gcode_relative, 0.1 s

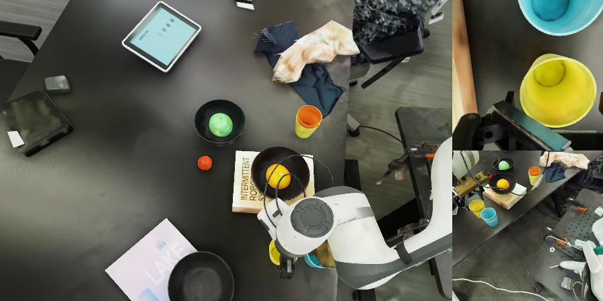R 611 239 83, 1 0 -100, 1 100 0, 89. Camera 749 396 976, 3 -44 -90, -100 -7 0

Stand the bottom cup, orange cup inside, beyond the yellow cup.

G91 G1 X-2.7 Y-12.7 Z12.2 A0.0 B-0.1 C-0.7 S89.4
